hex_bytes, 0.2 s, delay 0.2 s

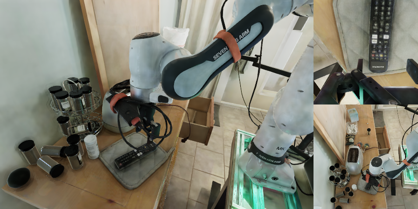R -26 406 406, -2 100 -1, -62 0 78, 71. Camera 795, 3 54 84, 100 -5 0

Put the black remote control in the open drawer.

8397D780780180080A348
